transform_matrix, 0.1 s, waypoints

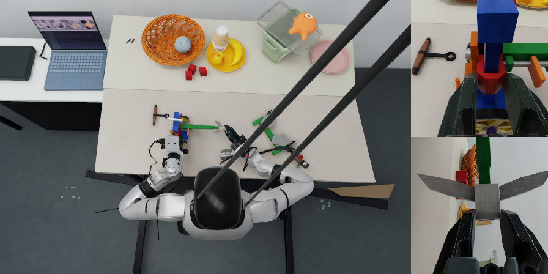R 311 -47 92, 79 61 1, 1 -2 100, 22. L 286 146 83, 94 -5 -35, -3 -100 5, 22. Camera -37 39 1046, 31 0 -95, 1 -100 1
right matrix: -0.608 0.009 0.794 0.311 0.794 -0.020 0.608 -0.047 0.021 1.000 0.005 0.092; gripper: 0.022
left matrix: 0.348 -0.030 0.937 0.286 0.035 -0.998 -0.045 0.146 0.937 0.049 -0.346 0.083; gripper: 0.022

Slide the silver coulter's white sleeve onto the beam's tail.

right matrix: -0.604 0.004 0.797 0.310 0.797 -0.002 0.604 -0.037 0.004 1.000 -0.002 0.091; gripper: 0.000
left matrix: 0.348 -0.031 0.937 0.286 0.033 -0.998 -0.046 0.146 0.937 0.047 -0.346 0.083; gripper: 0.000
